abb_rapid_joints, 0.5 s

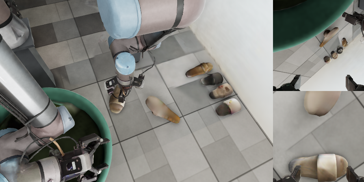R joints 85 -157 -141 26 91 124, -283 -124 133, 5 -2 -100, -79 61 -5, 88. L joints -257 -142 -108 -3 145 -26, -571 53 353, 2 -83 -55, 74 -36 57, 87. Camera -667 33 1003, 38 -23 -90, -38 -92 7
T_ROB_R: MoveAbsJ [85.4,-156.7,-141.2,25.5,91.2,123.9], vmax, fine, tool0;
T_ROB_R: g_MoveTo 87.6;
T_ROB_L: MoveAbsJ [-256.8,-142.4,-108.4,-3.0,144.8,-26.1], vmax, fine, tool0;
T_ROB_L: g_MoveTo 87.0;

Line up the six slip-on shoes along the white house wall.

T_ROB_R: MoveAbsJ [77.7,-158.7,-141.4,30.6,90.4,111.9], vmax, fine, tool0;
T_ROB_L: g_MoveTo 87.6;
